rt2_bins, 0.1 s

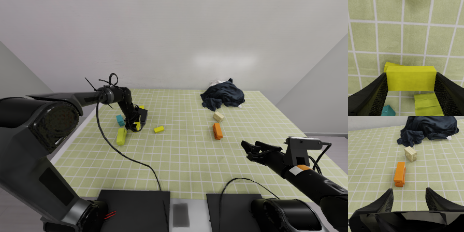R 193 -280 153, 86 7 -50, 2 -100 -9, 53. L 367 242 48, 1 0 -100, -100 -1 -1, 58. Camera 16 28 504, 68 -1 -73, -1 -100 1

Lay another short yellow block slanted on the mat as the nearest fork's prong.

0 135 130 130 129 143 128 120 119 121 128 128 129 140 210
